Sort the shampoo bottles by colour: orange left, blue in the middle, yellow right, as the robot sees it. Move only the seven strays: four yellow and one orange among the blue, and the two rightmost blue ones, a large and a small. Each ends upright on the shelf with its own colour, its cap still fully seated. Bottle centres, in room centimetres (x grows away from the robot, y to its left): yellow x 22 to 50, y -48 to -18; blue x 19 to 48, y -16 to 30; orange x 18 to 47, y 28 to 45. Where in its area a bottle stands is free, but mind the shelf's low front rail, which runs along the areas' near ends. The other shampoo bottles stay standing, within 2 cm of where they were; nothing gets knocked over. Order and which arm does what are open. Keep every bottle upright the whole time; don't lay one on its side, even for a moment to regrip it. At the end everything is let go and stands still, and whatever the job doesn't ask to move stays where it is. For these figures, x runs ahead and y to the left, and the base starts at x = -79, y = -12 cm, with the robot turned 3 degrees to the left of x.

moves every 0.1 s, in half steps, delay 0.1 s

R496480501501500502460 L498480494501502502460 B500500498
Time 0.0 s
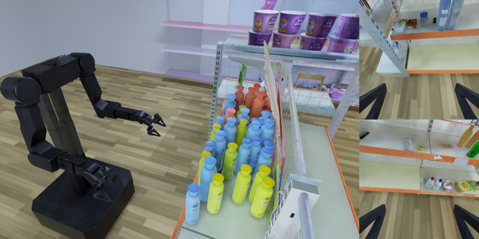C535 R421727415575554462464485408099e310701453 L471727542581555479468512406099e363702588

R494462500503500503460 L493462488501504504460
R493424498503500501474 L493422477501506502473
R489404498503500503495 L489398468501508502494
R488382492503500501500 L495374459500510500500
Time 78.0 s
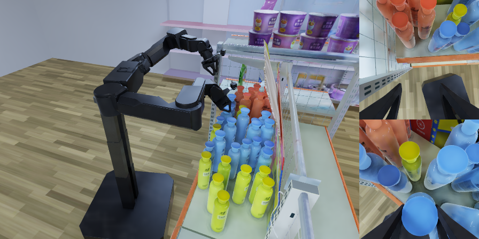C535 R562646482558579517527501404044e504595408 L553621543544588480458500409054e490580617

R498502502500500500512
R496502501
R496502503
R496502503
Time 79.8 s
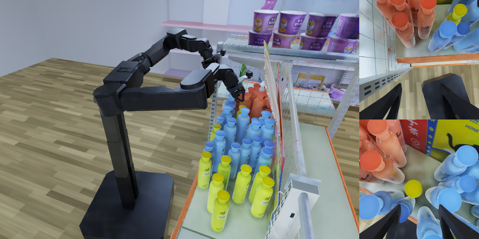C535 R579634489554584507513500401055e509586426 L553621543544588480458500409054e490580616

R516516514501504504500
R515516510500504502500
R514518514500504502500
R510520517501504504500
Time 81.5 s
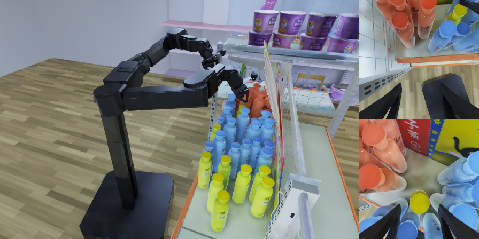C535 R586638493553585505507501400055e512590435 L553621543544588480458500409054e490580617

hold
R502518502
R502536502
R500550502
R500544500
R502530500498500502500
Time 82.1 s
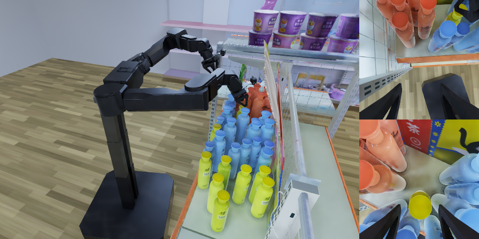C535 R586646494552585505507501400055e513594435 L553621543544588480458500409054e490580617

R502512500
R504510499
R502512500
R500516498
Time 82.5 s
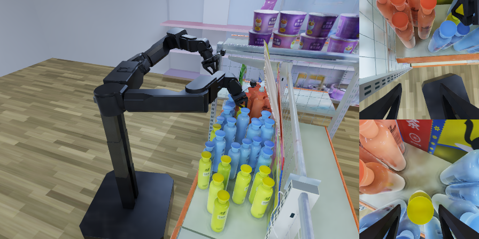C535 R586649494552585505507501400055e514596436 L553621543544588480458500409054e490580617

R500516500
R500514500
R500514500
R500510500
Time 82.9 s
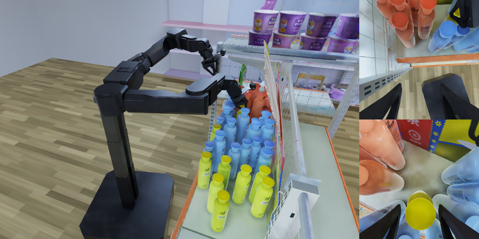C535 R586652494552586505507501400055e514598436 L553621543544588480458500409054e490580617

hold
hold
hold
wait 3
R500498500500500498460
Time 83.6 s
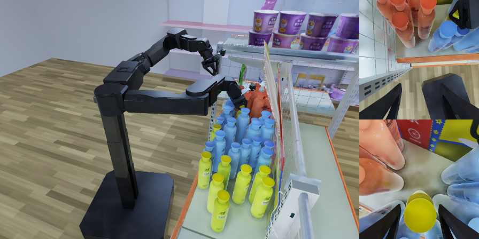C535 R586653494552586504507501400055e515599436 L553621543544588480458500409054e490580617

R500498500500500498460
R498500502500500500460
R500500500500500500463
R500500502500500500463
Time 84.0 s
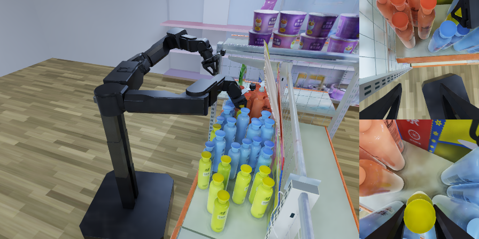C535 R586653494552585504507501400039e514598436 L553621543544588480458500409054e490580617

R498500500500500500463
R500474500
R502450500
R514422498500496498490
R528396500501490494490
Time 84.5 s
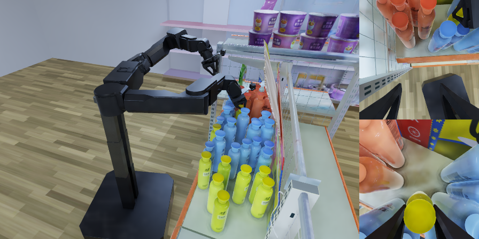C535 R585651494550587504509500400039e514596436 L553621543544588480458500409054e490580617

R533372493501488494490
R531362490501488494490
R523354489503488492490e479438493
R513352492505488493490e479442491
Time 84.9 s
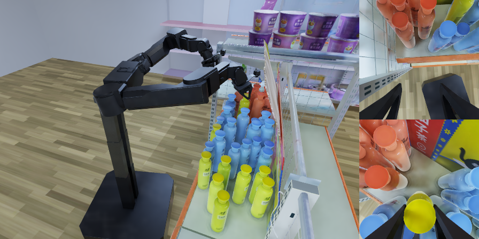C535 R588632495548587509522498402039e511585437 L553621543544588480458500409054e490580617

R497356492505488493490
R488354483505490493490
R474374483505490493490
R470396470505496493490
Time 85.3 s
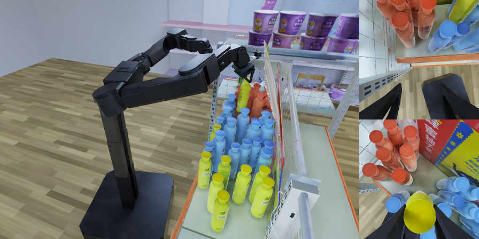C535 R586610497547587515534498406039e507576436 L553621543544588480459500409054e490580617

R478440473
R488464489
R494478501
R496478501
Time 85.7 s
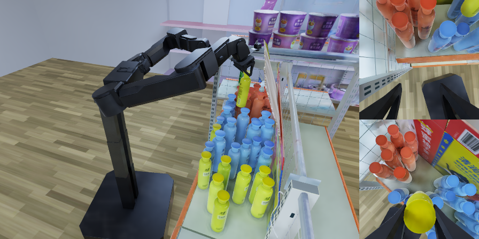C535 R583602493548586516534498406039e504571432 L553621543544588480458500409054e490580616

R496478499
R498478498
R498478498
R499482494
R501492494
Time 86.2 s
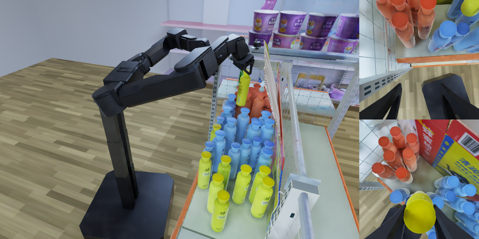C535 R582600493549585517535499406039e504570431 L553621543544588480458500409054e490580616

R501498496
hold
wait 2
R485488492500498502490
R470476484500496502490
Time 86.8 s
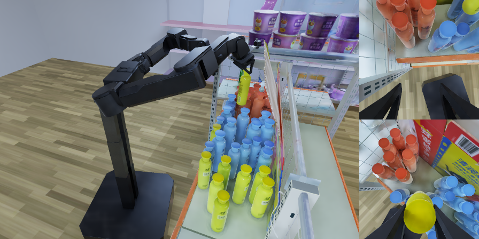C535 R582599493549586518535499406039e503570430 L553621543544588480458500409054e490580616

R460466471
R457466463499496496490
R458478461e463472451
R462486457e461472453
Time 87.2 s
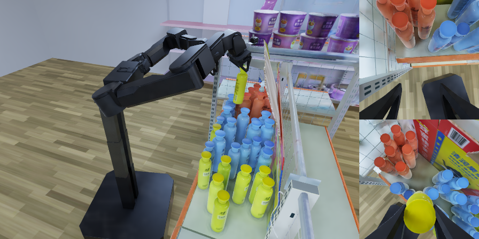C535 R575594487548585520537501407039e499567422 L553621543544588480458500409054e490580617

R470490445494502499490
R476500441498504500490
R475506437498506500490
R473506433498506500490
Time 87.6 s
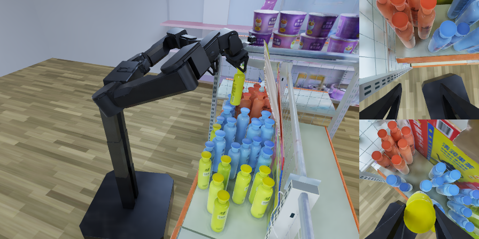C535 R569591477549585519536501407039e492564413 L553621543544588480458500409054e490580616

R470502429498506500490e455486450
R479502450e463482469
R483502446494506499490
R482508442496508501490
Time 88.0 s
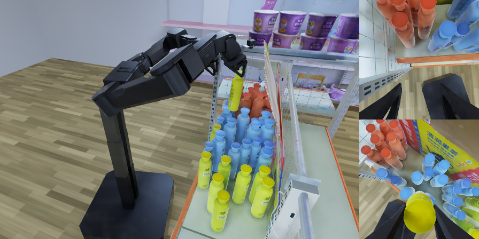C535 R564591464550585517531501405039e484562402 L553621543544588480458500409054e490580616

R476510427498510500490
R486506443498508498490
R485504448498508498490
R480506442496510501490e460490473
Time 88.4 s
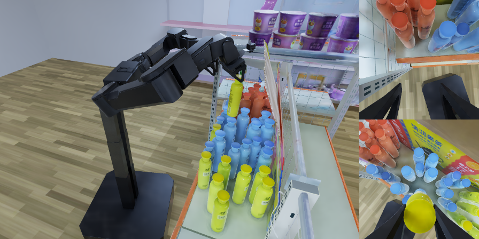C535 R561592452551585514526501403039e478563394 L553621542543588480458500409054e490580616

R474506429496514501490e451490466
R482502440498512500490
R483506448498510500490
R480508440498514500490
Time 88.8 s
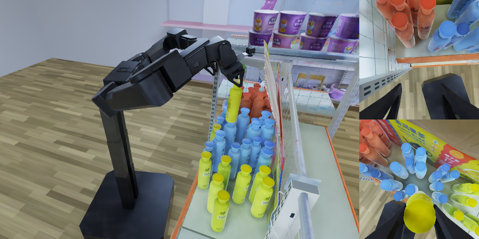C535 R557592441551585510518501402039e471562390 L553621542543588480458500409054e490580616

R474504427498516500490
R482504444498512500490e461492481
R483504448498512498490e464488487
R476506441496516501490
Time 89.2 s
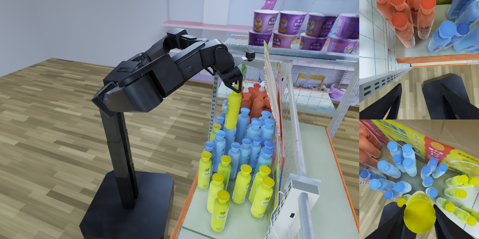C535 R553592429552585505508501400039e463563384 L553621542543588480458500409054e490580616

R472508429498518500490
R482508444498512500490
R484508454498510502490
R483508452496512503490
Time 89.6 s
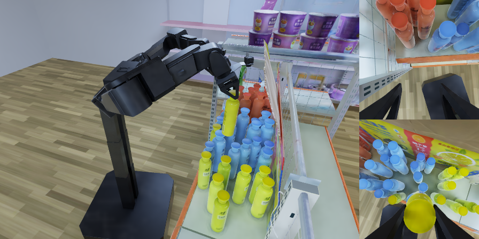C535 R549593418552586500499501400039e456563380 L553621542543588480458500409054e490580616

R477508437498514500490
R474510427498518498490e455502480
R472514425498518500490e453502482
R477508453498510502490
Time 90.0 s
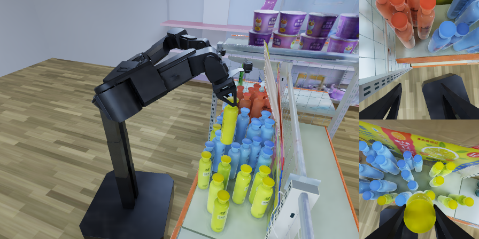C535 R545594406553585494489500401039e451565377 L553621542543588480458500409054e490580616

R481510452500514502490
R478512440498518502490
R474510427498522500490
R480510446500516500490
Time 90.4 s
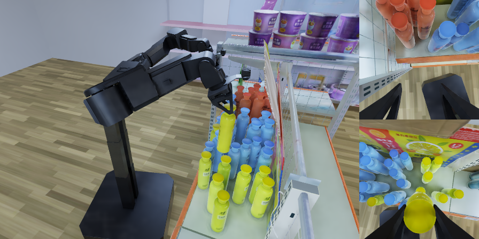C535 R540595395551585489478501402039e445566375 L553621542543588480458500409054e490580616

R487510449498516500490
R489510437496520503490
R485510423498524500490
R492508439500520500490
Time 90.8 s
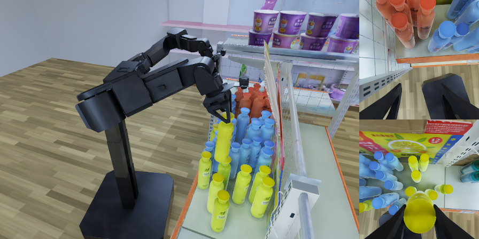C535 R537597385549585482467499406039e441568372 L553621542543588480458500409054e491580616

R500508443500516500490
R508508440498516500490
R519510435500518500490
R527518436500516502490e528516496
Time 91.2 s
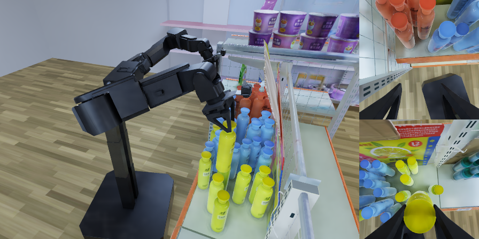C535 R537597375549584478457501410039e440569371 L553621542543588480458500409054e491580616

R539532444501510504490e540518498
R549538459503506504490
R544538468500504502490
R546540480498498502490
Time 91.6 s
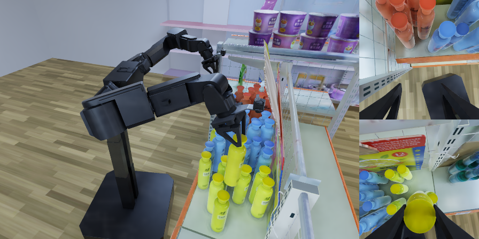C535 R543602364547585475452501412039e445572371 L553621542543588480458500409054e491580616

R537552489501494504490
R530560484500494502490
R520564487500492502490e516538486
R510568486501490504490e508542483
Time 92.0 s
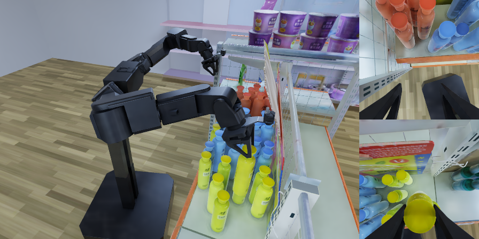C535 R550610362549584477457500410039e449576370 L553621542543588480458500409054e491580616

R500572484501488504490
R494572487501488504490
R494568497500484502490
R491572507500480502490
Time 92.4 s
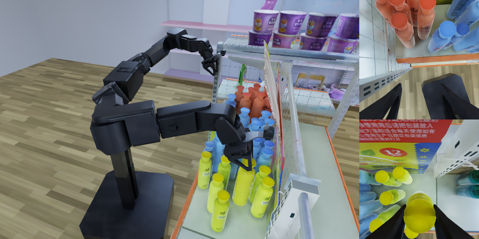C535 R551622360551584482466500406039e449582367 L553621542543588480458500409054e490580616

R490574517501478504490
R493574521501476506490
R497572519501476504490
R494574515501478504490e499536490
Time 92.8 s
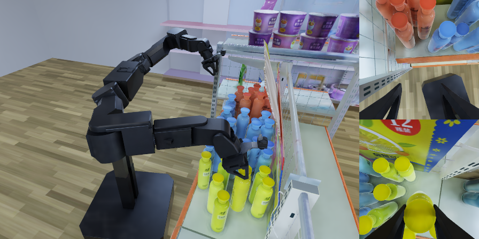C535 R550633363554584491483500401039e447587365 L553621542543588480458500409054e490580616

R491556505499488506490e499528492
R492550499499494504490
R499538504498494500490
R494548503501494504490
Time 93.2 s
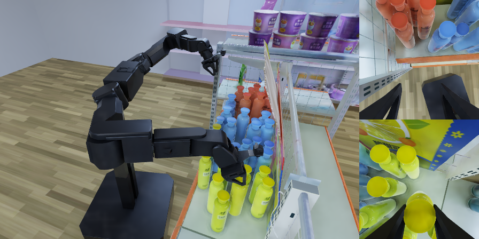C535 R550642364555584496492500400039e447592364 L553621542543588480458500409054e490580616

R490552503499494506490
R492544497
R494536499
R494536501499496504490
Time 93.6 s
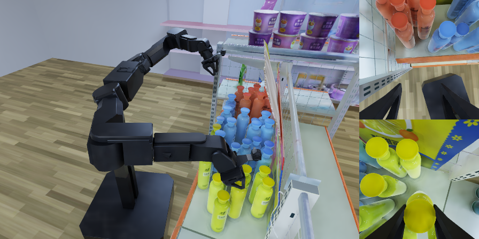C535 R550647364554584497494500400039e447593363 L553621542543588480458500409054e490580616

R492536501499496504490
R492536497499498506490
R492536497499498506490
R494530497
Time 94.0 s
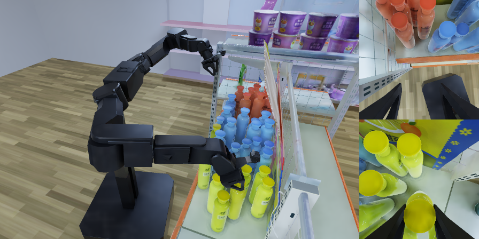C535 R550650365554584499497501400039e447594363 L553621542543588480458500409054e490580616

R494524497
R496518499
R495518497
R496514499
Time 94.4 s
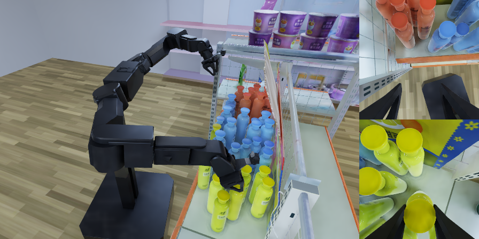C535 R549652365553585499497500400039e447594363 L553621542543588480458500409054e490580616

R498508498
R500504498
hold
R500502500500500500516
R500502500500500500516
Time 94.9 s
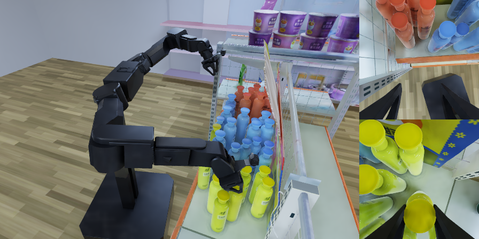C535 R549653365552585498497500400039e448594363 L553621542543588480458500409054e490580616

R500502498500500500515
hold
hold
hold
